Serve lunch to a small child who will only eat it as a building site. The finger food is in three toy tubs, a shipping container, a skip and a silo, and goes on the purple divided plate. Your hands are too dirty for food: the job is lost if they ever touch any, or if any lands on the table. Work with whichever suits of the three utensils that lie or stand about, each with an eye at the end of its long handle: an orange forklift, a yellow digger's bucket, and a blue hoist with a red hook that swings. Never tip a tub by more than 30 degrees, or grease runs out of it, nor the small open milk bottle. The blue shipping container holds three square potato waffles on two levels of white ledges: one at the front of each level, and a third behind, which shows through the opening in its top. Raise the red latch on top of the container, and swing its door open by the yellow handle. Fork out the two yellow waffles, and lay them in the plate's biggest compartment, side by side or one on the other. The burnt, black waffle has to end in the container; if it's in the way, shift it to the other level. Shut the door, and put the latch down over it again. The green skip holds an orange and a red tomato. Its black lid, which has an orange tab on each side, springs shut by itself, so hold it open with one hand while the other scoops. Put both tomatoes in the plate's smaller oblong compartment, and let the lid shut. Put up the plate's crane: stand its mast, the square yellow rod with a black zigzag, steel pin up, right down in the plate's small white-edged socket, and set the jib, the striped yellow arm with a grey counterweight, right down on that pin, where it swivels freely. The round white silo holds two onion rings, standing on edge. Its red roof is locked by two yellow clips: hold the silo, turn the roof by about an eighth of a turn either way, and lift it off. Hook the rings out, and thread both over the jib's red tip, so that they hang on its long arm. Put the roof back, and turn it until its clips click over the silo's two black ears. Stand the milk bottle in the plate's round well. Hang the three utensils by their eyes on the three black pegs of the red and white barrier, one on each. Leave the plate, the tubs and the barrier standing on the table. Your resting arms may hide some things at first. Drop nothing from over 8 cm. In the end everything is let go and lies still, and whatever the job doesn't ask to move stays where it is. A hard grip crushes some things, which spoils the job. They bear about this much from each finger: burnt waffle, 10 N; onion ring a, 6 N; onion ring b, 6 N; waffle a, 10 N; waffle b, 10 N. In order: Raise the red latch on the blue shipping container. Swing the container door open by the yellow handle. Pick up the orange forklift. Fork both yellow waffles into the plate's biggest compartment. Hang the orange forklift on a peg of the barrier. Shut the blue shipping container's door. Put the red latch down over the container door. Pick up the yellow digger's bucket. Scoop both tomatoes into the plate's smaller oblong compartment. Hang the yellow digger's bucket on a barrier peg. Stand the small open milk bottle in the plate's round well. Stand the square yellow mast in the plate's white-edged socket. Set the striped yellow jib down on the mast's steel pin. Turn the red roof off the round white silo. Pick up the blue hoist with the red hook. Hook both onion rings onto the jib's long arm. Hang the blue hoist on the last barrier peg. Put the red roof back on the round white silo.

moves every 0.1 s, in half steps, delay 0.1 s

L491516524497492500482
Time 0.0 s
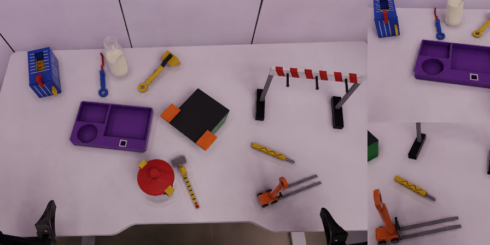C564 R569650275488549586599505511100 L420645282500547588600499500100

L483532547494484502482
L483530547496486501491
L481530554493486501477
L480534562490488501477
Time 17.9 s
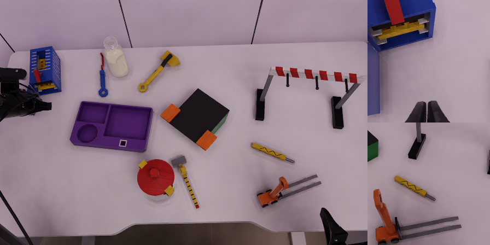C564 R569650275488549586599505511100 L393691363508583555599498488000

L502494499
L500494500
L500494500
L500494500
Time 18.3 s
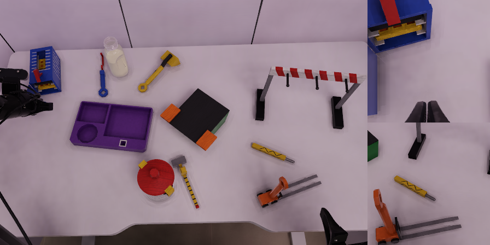C564 R569650275488549586599505511100 L393691363508583555599498489000

L502494499
L500494500
L502496499
hold
hold
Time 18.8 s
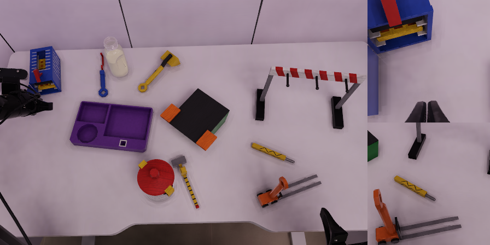C564 R569650275488549586599505511100 L393691363507583556599499489000

hold
hold
hold
hold
hold
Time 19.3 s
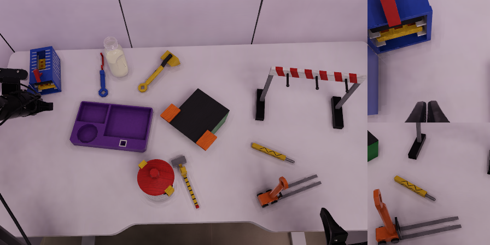C564 R569650275488549586599505511100 L393691363507582556599499489000

hold
L526494488498502501509
L554488477498506501509
L552488478498506501507
L555488475501506502512
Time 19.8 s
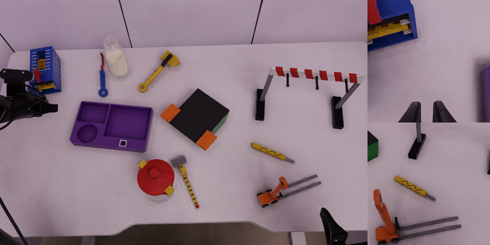C564 R569650275488549586599505511100 L400689360508582556599499486007

L560486471501506502511
L570484465503508503505
L547490478
L547490478501506502512
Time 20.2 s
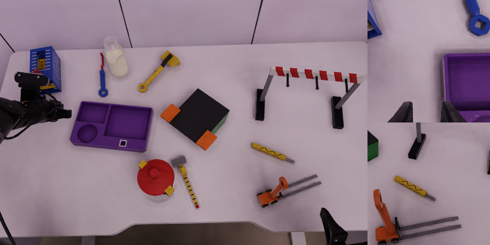C564 R569650275488549586599505511100 L411686355510582557598501482021

L555488475504508502512
L570484468504510502505
L550488478504508502500
L548488479504508502511
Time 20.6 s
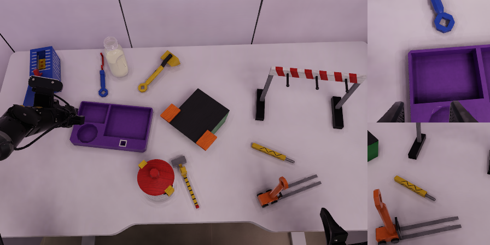C564 R569650275488549586599505511100 L421684351513580558597502476029

L555486475506510500511
L570484468506512500505
L550490478504510502500
L548488479506510500500
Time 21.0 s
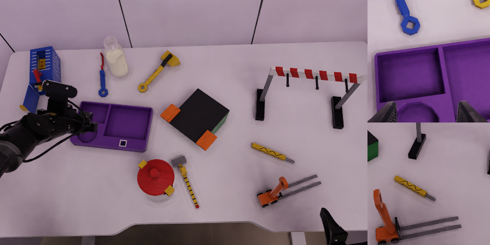C564 R569650275488549586599505511100 L431681346516579560595503470039

L555486475507512499500
L570482471509516498500
L548488479506510498500
L550488478506510498500
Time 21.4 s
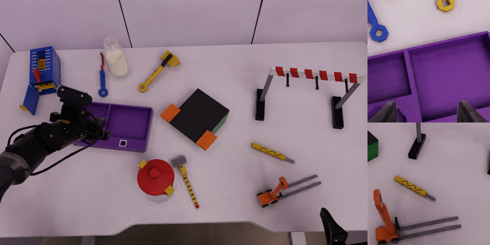C564 R569650275488549586599505511100 L441678342522576561592504462039

L558486476509512498500
L573484471509518498500
L549490481507512499500
L548492479506512498500
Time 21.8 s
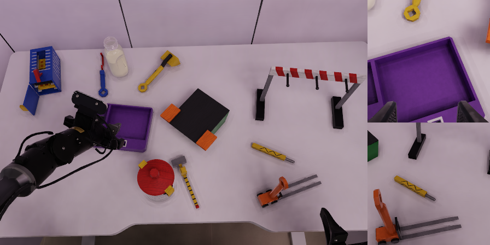C564 R569650275488549586599505511100 L451676337529573562589504455040

L558492476506516498500
L573490468507520496500
L551492479506514498500
L551496479506514498500
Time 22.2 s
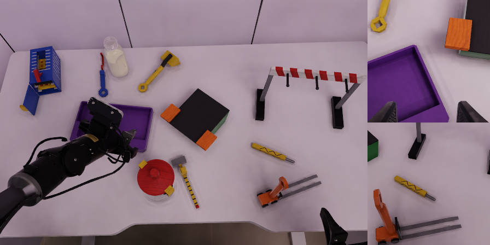C564 R569650275488549586599505511100 L462674332537570561584504446040

L560498474506516498500
L573498468506522498500
L551498479503514497500
L551502479503514500500
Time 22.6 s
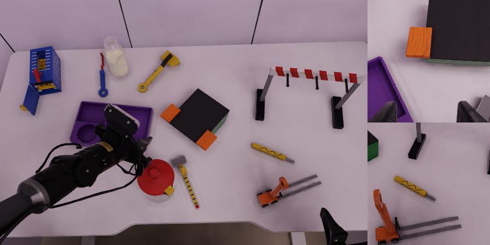C564 R569650275488549586599505511100 L472674328544568559578504438040

L560508474503516500500
L574512467503522500500
L552512478501514502500
L552516478501514502500
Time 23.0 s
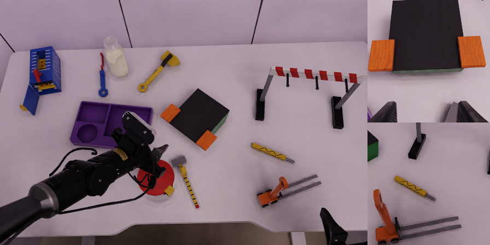C564 R569650275488549586599505511100 L482674323551566555571504430040

L561516476501516502500
L574518469501518502500
L554512482501512502500
L558510484502512499500
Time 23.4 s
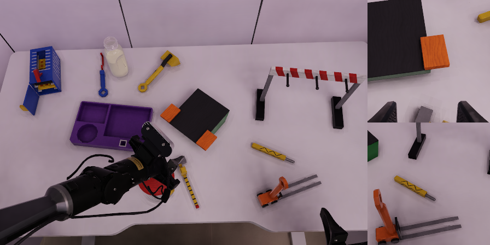C564 R569650275488549586599505511100 L491677317555567550564505423040

L566512482500514497500
L578516474502518496500
L556512482502514496500
L559510483502514496500
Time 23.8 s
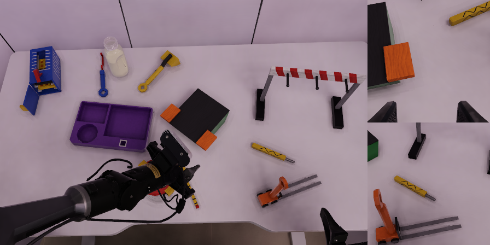C564 R569650275488549586599505511100 L501680312560566545558504418040

L568512478502516496500
L581514471502518496500
L559510483502512496500
L561510481502512496500
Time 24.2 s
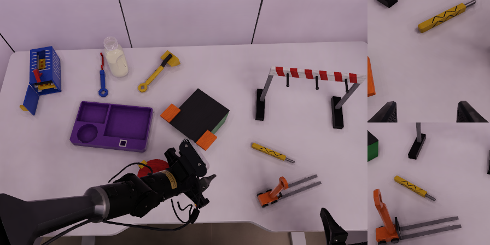C564 R569650275488549586599505511100 L511682308564565540550503414040

L570512476502514493500
L583516470502516493500
L559512480502512493500
L562510480502510493500
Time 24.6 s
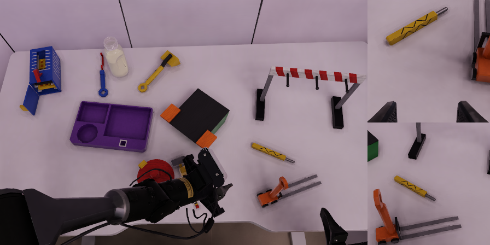C564 R569650275488549586599505511100 L521685303569563535544503410040

L565512477501510492500
L571512475501512492500
L561510479501510492500
L552508484502510493500
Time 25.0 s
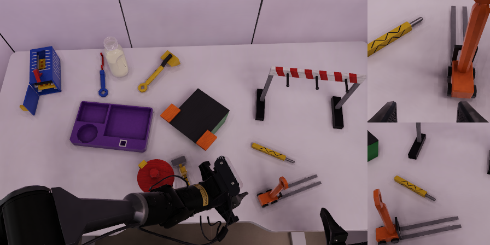C564 R569650275488549586599505511100 L531687298573561531538501407040

L545506487500508494500
L539506490500506494500
L533504489500506494500
L530504492500504494500
